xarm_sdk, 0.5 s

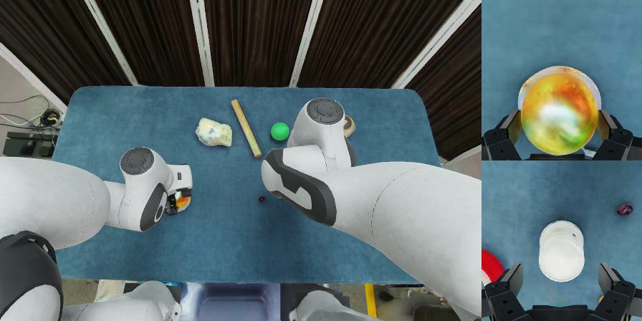R 416 -153 121, 0 0 -100, -23 97 0, 73. L 325 223 35, 0 1 -100, -97 -24 0, 73. Camera 141 -8 871, 36 2 -93, 6 -100 0
right.set_servo_cartesian([415.6, -152.9, 121.3, -179.8, 0.0, -166.6])
right.set_gripper_position(734)
left.set_servo_cartesian([325.3, 222.6, 34.5, -179.9, 0.3, -76.0])
left.set_gripper_position(732)

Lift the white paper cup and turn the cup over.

right.set_servo_cartesian([412.6, -153.2, 88.0, -179.8, -0.2, -166.7])
right.set_gripper_position(730)
left.set_servo_cartesian([325.3, 222.5, 42.0, -180.4, 0.3, -75.5])
left.set_gripper_position(850)
